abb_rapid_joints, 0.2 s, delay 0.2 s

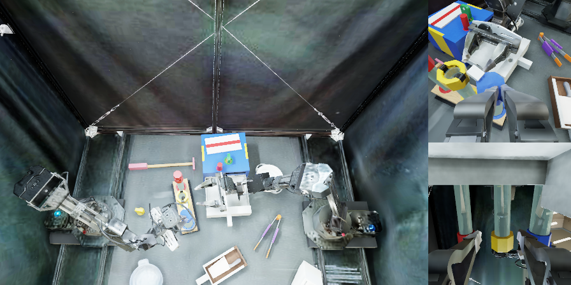R joints -22 28 33 146 63 -164, 85 62 121, -16 99 -4, -99 -16 0, 50. L joints -28 -11 41 64 54 -103, -20 106 186, 48 -65 -59, -80 -60 1, 3. Camera -223 13 1228, 44 -1 -90, 1 -100 2
T_ROB_R: MoveAbsJ [-21.7,28.2,32.7,145.8,63.1,-164.1], vmax, fine, tool0;
T_ROB_R: g_MoveTo 50.3;
T_ROB_L: MoveAbsJ [-28.1,-11.2,40.8,64.2,53.6,-103.2], vmax, fine, tool0;
T_ROB_L: g_MoveTo 2.5;

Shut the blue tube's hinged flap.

T_ROB_R: MoveAbsJ [-21.7,28.8,32.9,145.4,63.6,-164.1], vmax, fine, tool0;
T_ROB_R: g_MoveTo 49.9;
T_ROB_L: MoveAbsJ [-25.3,-11.8,44.4,67.9,50.8,-105.8], vmax, fine, tool0;
T_ROB_L: g_MoveTo 2.2;
